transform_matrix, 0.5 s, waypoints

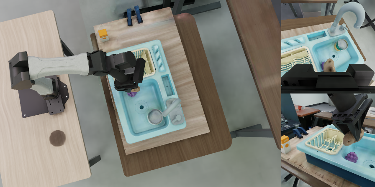R 351 -89 145, 46 -42 -78, -40 -89 24, 33. Camera 343 -289 1224, 5 15 -99, 97 -26 1
matrix: 0.792 -0.399 0.463 0.351 -0.203 -0.886 -0.416 -0.089 0.576 0.235 -0.783 0.145; gripper: 0.033

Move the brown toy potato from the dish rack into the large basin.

matrix: 0.851 -0.224 0.475 0.356 0.008 -0.899 -0.437 -0.171 0.525 0.376 -0.764 0.135; gripper: 0.000
